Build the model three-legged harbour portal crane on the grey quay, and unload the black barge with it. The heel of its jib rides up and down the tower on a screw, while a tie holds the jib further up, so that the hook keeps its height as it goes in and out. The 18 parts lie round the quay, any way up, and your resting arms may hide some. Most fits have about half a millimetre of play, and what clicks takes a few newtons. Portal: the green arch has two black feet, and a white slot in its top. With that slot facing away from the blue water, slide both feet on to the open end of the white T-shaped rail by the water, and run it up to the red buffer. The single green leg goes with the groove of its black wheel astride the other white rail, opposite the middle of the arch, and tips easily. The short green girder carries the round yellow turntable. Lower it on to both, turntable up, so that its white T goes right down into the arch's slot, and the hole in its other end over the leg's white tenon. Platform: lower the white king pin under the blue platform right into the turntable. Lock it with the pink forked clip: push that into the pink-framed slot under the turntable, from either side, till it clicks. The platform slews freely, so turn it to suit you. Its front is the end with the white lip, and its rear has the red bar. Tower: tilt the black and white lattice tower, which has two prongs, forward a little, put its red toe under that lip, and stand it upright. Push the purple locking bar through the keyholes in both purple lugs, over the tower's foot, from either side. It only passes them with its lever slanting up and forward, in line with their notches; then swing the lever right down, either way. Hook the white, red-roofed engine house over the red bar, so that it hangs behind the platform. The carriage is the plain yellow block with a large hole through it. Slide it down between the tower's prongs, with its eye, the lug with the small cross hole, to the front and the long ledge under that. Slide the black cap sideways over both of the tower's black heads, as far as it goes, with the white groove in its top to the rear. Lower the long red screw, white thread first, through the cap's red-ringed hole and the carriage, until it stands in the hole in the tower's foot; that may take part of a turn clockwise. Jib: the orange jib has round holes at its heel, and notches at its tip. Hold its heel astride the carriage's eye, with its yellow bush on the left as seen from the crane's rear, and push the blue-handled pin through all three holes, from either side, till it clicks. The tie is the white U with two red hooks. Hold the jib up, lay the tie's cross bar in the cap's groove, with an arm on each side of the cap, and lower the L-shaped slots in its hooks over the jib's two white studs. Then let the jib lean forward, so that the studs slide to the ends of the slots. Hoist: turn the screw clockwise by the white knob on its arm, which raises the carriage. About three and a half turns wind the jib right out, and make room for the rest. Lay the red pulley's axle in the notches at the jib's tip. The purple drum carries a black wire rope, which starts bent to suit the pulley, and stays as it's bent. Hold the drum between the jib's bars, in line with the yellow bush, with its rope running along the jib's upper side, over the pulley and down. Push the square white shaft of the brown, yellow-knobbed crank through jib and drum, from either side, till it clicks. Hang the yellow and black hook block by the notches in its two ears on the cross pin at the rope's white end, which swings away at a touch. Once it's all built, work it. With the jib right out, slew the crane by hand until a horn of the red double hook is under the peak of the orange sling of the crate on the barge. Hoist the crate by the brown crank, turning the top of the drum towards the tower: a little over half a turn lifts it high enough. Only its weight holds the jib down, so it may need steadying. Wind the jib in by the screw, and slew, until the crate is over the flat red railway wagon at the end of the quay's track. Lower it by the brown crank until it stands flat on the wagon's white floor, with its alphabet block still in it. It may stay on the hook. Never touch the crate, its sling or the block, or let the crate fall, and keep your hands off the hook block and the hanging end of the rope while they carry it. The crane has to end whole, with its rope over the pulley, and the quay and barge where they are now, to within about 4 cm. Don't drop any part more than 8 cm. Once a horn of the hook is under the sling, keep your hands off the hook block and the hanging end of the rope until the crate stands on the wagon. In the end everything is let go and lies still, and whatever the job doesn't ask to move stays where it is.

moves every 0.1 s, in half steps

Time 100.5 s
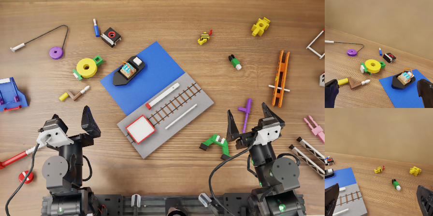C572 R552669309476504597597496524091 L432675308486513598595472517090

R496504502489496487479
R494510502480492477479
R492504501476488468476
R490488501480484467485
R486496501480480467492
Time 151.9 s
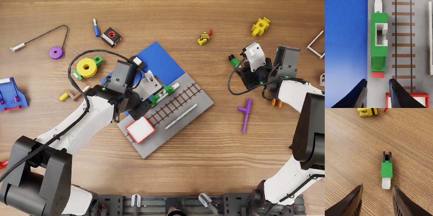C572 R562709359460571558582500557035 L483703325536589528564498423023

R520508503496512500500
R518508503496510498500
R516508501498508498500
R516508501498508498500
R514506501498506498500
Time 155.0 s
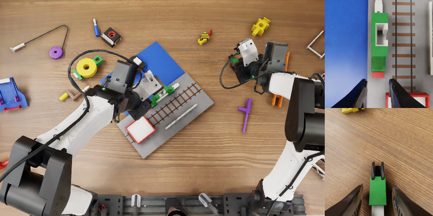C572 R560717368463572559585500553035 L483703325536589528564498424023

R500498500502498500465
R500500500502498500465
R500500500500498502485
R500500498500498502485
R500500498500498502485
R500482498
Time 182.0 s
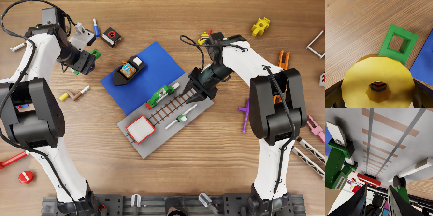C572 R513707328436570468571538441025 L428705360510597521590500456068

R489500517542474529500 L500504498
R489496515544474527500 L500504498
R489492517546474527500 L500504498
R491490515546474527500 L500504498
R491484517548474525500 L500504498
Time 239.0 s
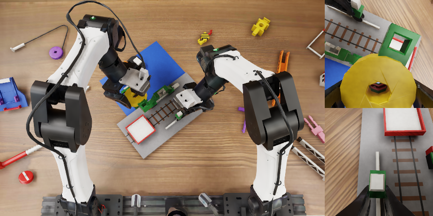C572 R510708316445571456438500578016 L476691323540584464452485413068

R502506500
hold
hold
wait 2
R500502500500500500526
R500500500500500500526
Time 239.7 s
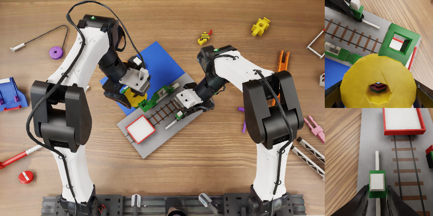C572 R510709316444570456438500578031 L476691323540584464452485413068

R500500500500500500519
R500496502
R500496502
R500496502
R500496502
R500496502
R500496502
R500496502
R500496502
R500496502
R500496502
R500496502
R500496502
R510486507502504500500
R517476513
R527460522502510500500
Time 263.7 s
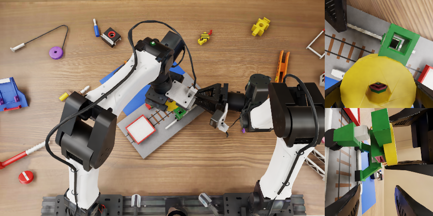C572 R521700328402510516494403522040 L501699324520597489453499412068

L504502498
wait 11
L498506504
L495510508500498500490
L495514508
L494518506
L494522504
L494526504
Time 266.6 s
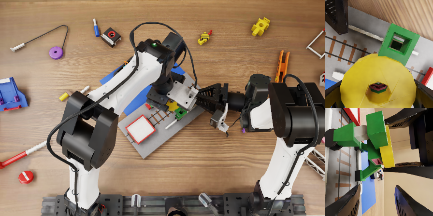C572 R521700328402510516494403522040 L502700324521597489452500412068

L494510498
L494510498
L494510498
L494510498
L494512498
L494510498
L494510498
L494510498
L498506500500500502490
L500500500
L498498498
L498494498
L498494498
L498494498
L498494498
L498494498
L498494498
L498494498
L500494500
L500494500
L500494500
L500496502
L500496502
L500496502
L500496502
L504494504
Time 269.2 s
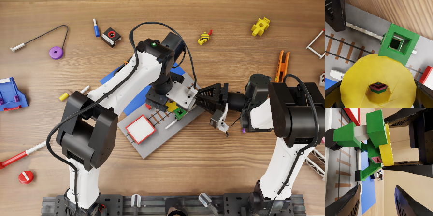C572 R521700328402510516494403522040 L501700324519597489453499412068

L508494503
L508494503
L508494503
L502496502
L498498500500500500490
L498494498
L500492500
L500492500
L502492504
L502492504
L502492504
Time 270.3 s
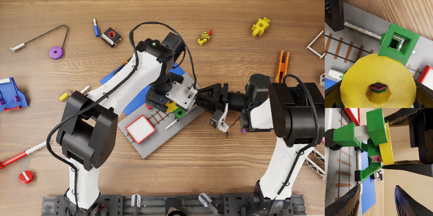C572 R521700328402510516494403522040 L501700324519598488453498412068

L502492504
L502494502
L502496502
hold
hold
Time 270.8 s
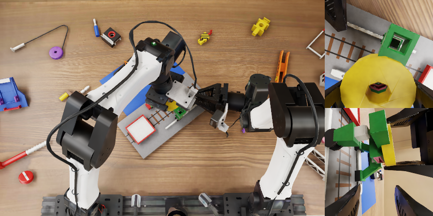C572 R521700328402510516494403522040 L501699324519598489453499412068

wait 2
L498498502
L496498504500502498490
L496500504
L498500504
hold
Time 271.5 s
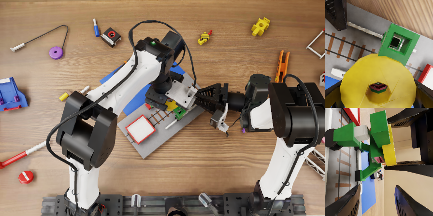C572 R521700328402510516494403522040 L501699324519598489453499412068

hold
hold
hold
hold
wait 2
L500500500
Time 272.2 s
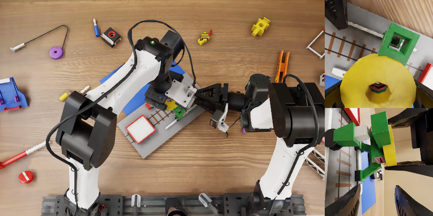C572 R521700328402510516494403522040 L501699325520597489452500412068

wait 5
L500504500
L502508502500500498490
L502510500
L500514498
L500516498
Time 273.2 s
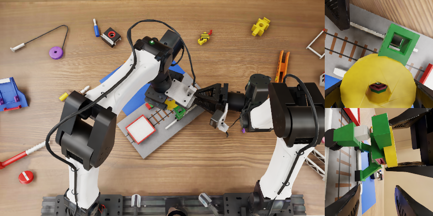C572 R521700328402510516494403522040 L501699325521597489452501412068

L498520496
L496520494
L495520492
L495520490
L495520490
L495520490
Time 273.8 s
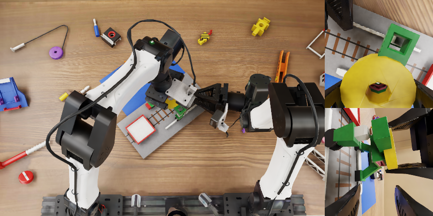C572 R521700328402510516494403522040 L502699326522597490452502412068

L493520489
L493516489
L495512492
L495510492
L495512492
L495510492
L495510492
L494510494
L494510494
L496510494
L494510494
L494510494
L498506496498500502490
L500500500500500500490
L498498500
L498494498
L498494498
L498494498
L498494498
L498494498
L498496498
L498496498
L498496498
L498496498
L500496500
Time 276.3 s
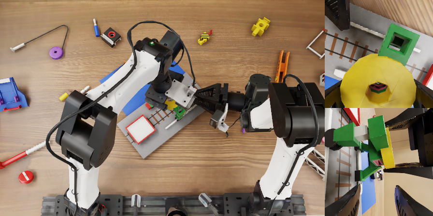C572 R521700328402510516494403522040 L501700325521597490452501412068

L500496500
L500496500
L500496500
L500496500
L500496502
L500496502
L500494502
L500494500
L502494500
L500494502
L502494502
L502492502
L502492504
L502492504
L502492504
L502494504
L502494504
L502494504
L502494504
L502494504
L502494504
L502494504
L502496504
L502496504
L502496502
L500496502
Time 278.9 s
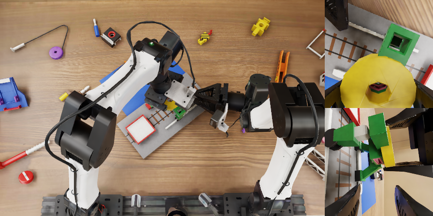C572 R521700328402510516494403522040 L501700325522597490452501412068

L500496500
hold
hold
hold
hold
L500502494496500502490
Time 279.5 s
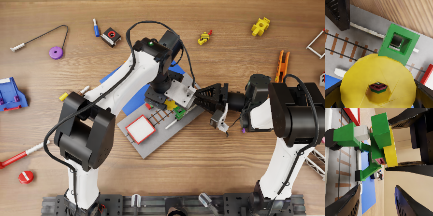C572 R521700328402510516494403522040 L501699325522597490452502412068

L503504488494500504490
L503502490
L504504496
L502506498
L502506498
L502506498
L502506498
L502506498
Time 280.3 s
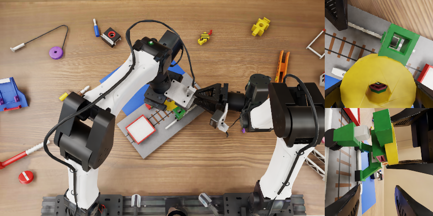C572 R521700328402510516494403522040 L501698324521597489453500412068

L502506498
L502508496
L502508498
L502508498
L502508498
L500508498
L500508498
L500508498
L500506498
L500504500
hold
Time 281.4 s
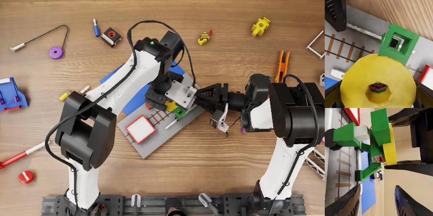C572 R521700328402510516494403522041 L501699324521597488453499412068

L500502500
L500500498
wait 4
L498502502
L498506504502500498490
L496508504
L494512502
L492514499
L492518497
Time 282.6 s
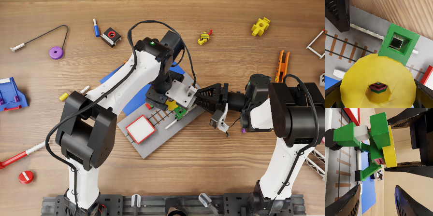C572 R521700328402510516494403522041 L502699325521597489453501412068

L490518495
L490516493
L490514493
L490514493
L490514495
L490514495
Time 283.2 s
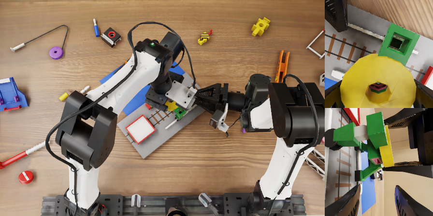C572 R521700328402510516494403522041 L501701324521597489453500412068

L494510496
L496506498
L496504498
L496502498
hold
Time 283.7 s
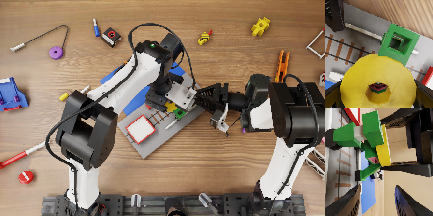C572 R521700328402510516494403522041 L501701324521597489452500412068

hold
hold
L498506500
L500512500
L500514500
L500516500
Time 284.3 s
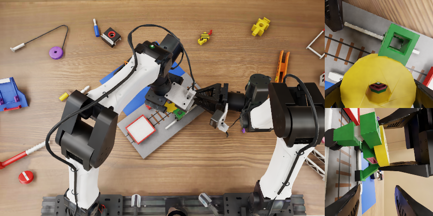C572 R521700328402510516494403522041 L501702324521597489452501412068

L502518502
L502518500
L500518500
L500512500
L500508500
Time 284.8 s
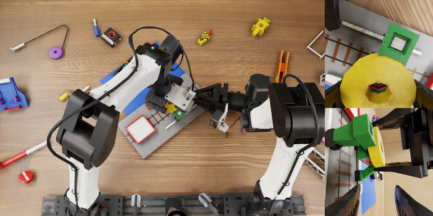C572 R521700328402510516494403522041 L501704324521597489452501412068

L500508500
L500508500
L500506500
hold
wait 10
L500500500
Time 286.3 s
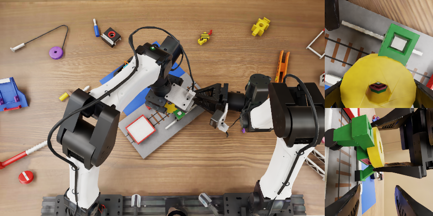C572 R521700328402510516494403522041 L501705324521597489452500412068

L500500500500500500514
L500500500500502500510
L500500500500502500508
L502486502
L502482504506502498500
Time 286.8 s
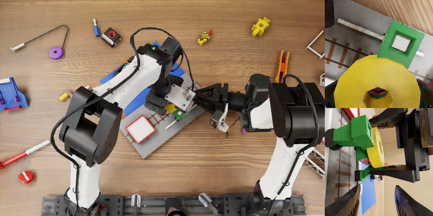C572 R521700328402510516494403522041 L501707324521597487453498412078

L502484504506502498500
L502484502506502498500
L502484502506502498500
L502484502
L502484502
L500488502
L500494500
hold
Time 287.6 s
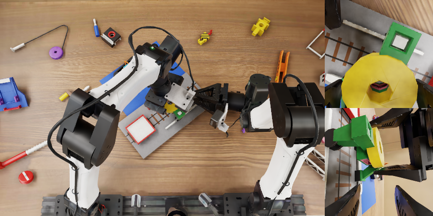C572 R521700328402510516494403522041 L501705325521597489453501412078

hold
hold
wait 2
L496486500
L492470501498500500500
L483446511500498500500
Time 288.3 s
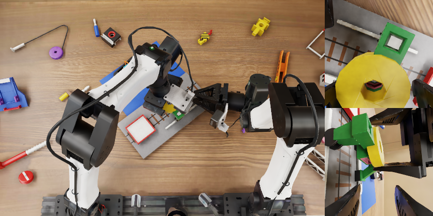C572 R521700328402510516494403522041 L500704323520597487452498412078

L478426527502494498500
L457438543504484496500
L440456558504474494500
L437476564504470494500
L438482560504470494500
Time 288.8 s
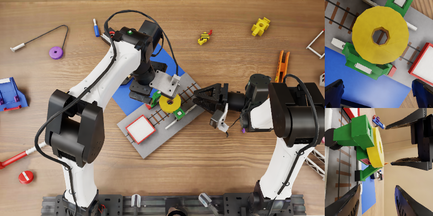C572 R521700328402510516494403522041 L488696331522597490464499407078

L440484556502468494500
L440484554502468494500
L436484554502466494494
L434488550500466494494
L434488548500466494500
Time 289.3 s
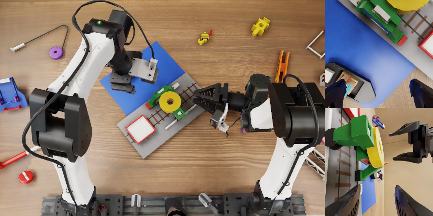C572 R521700328402510516494403522041 L472694339523597496484500401072

L431490545501464492500
L429494541501464492500
L429494539501464492500
L427494537501466492500
L427492535501466492500
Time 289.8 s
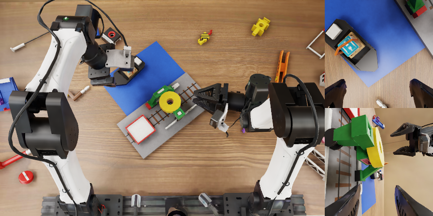C572 R521700328402510516494403522041 L455693344525597502506501400072

L425494535501466492500
L424496531501466492495
L422500527501466492495
L420502524499466492500
L420502520499466492500
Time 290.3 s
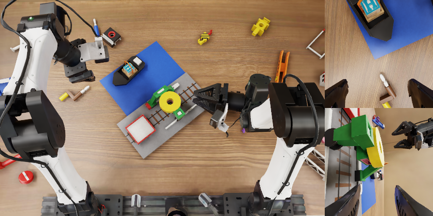C572 R521700328402510516494403522041 L437691348525596510528503404068

L421504518499466490500
L419510512497466490500
L419510510499466490500
L419510506499466490500
L419510504499466490500
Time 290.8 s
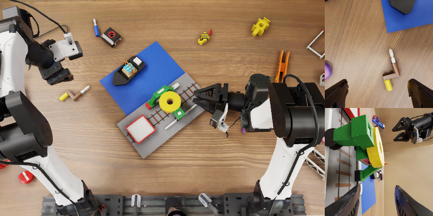C572 R521700328402510516494403522041 L419689346524596516548502412068

L447510510499476492500
L447510508499476492500
L438512504499474492500
L424512499499470490500
L440512502499476492500
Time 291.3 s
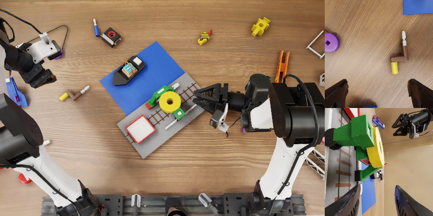C572 R521700328402510516494403522041 L405689344521596520562503422068

L442512498501476492495
L438512494501474490495
L427510489501470490500
L415510482501466490500
L417510480501466490500
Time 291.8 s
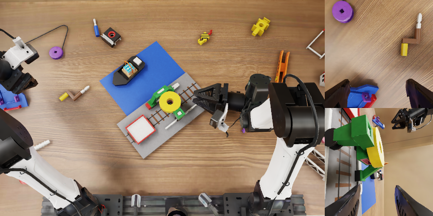C572 R521700328402510516494403522041 L390688339519595525575502434063

L421512480501468490500
L421512476503468490500
L422512474503468490500
L428510475503470490500
L449512486503478490500
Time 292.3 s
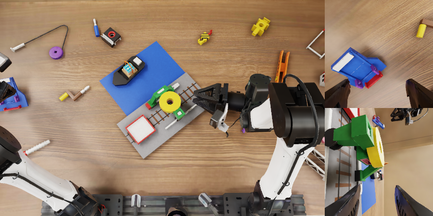C572 R521700328402510516494403522041 L375687330514595529587502450063

L459512491503480492500
L464514493503482492500
L463514491501482492500
L465514491503484492500
L468512496503486492500
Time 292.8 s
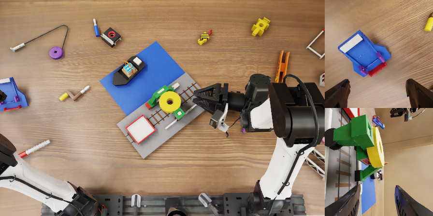C572 R521700328402510516494403522041 L369687326512594530591501459063

L474514500503488492500
L476514502503490492500
L478514502503490492500
L476514502503490492500
L476514502503490492500
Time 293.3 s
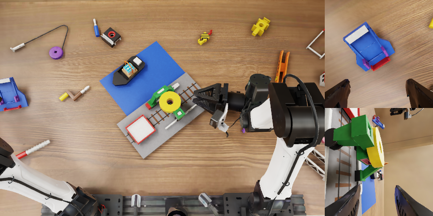C572 R521700328402510516494403522041 L366687323511594531593501463063

L481514507503492492500
L487514509503494492500
L489514513503496492500
L489514513503496492500
L489516513502496494500
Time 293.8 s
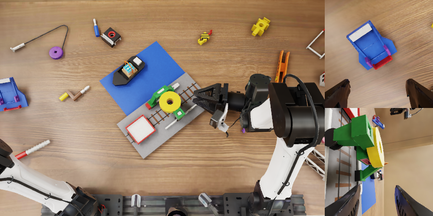C572 R521700328402510516494403522041 L364686323511594532593501464063

L491516511500496494500
L493514508500496494500
L496506506
hold
hold
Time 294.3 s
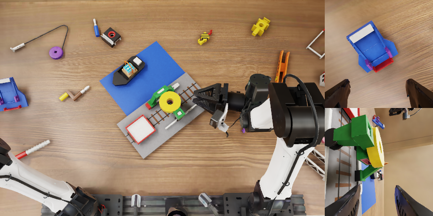C572 R521700328402510516494403522041 L364688324513594533594499466063

hold
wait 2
L496516504504488502505
L491530507510474503505
L502542500510464499508
L513532491510458497505
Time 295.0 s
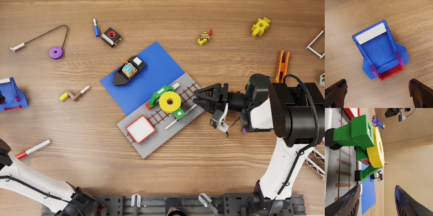C572 R521700328402510516494403522041 L361697326507592538597502477071

L515512491516456499507
L515506489518456499505
L521506485518458495506
L523508484517462493500
L523506484513468493500
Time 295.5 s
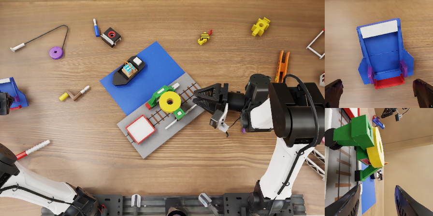C572 R521700328402510516494403522041 L363703326496587548600503503080

L521500485512474495500
L517496485512478497500
L519494485512480499500
L517494485512480499500
L517494485510482499500
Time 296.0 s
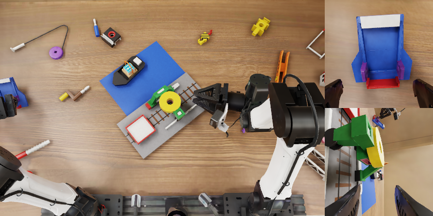C572 R521700328402510516494403522041 L365705324491584553599500516080

L515490489506488498500
L511488491504492500500
L507484492504496504500
L507484492
L507484492
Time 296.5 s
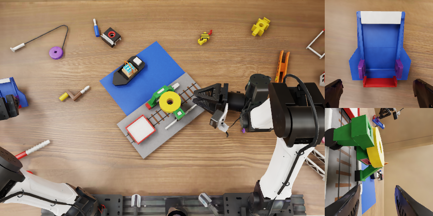C572 R521700328402510516494403522041 L366706324490584554598498521080

L507484492
L504486496
L502494498
hold
L502502498
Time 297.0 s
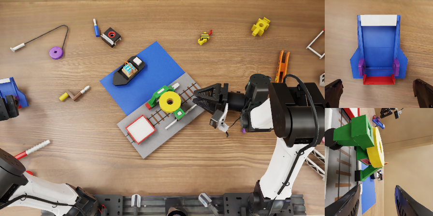C572 R521700328402510516494403522041 L366704323488582555598500521080

L500500498
hold
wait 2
L499514510
L499524518
L499534520498502498500
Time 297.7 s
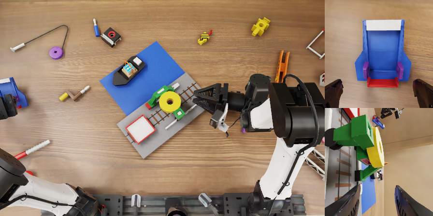C572 R521700328402510516494403522041 L364703324485581557598503522080

L507538515494502494500
L507546513493502491500
L503540514494502494500
L499538518
L499532516
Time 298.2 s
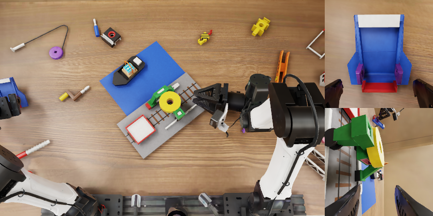C572 R521700328402510516494403522041 L366707325488583555598501521080

L497530518
L495528520
L495532520
L495528520
L495520518
